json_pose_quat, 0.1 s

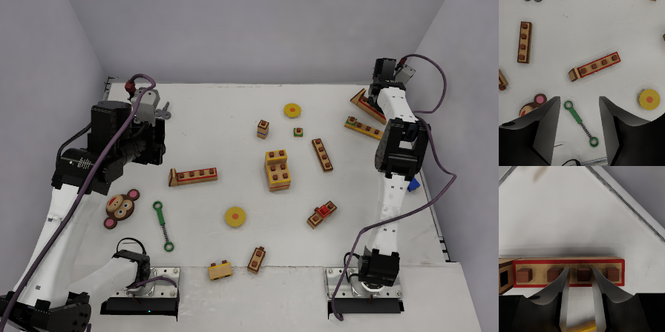R 601 -458 48, 49 -51 -71, -72 -69 0, 24. L 264 248 297, 75 -16 -64, -22 -98 -1, 46. Camera -167 21 965, 49 -1 -87, 0 -100 1
{"right": {"position": [0.601, -0.458, 0.048], "rotation": [0.149, 0.850, -0.362, 0.352], "gripper": 0.024}, "left": {"position": [0.264, 0.248, 0.297], "rotation": [0.043, 0.899, -0.102, 0.423], "gripper": 0.046}}

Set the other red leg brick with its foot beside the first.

{"right": {"position": [0.600, -0.459, 0.047], "rotation": [0.149, 0.850, -0.363, 0.351], "gripper": 0.000}, "left": {"gripper": 0.045}}
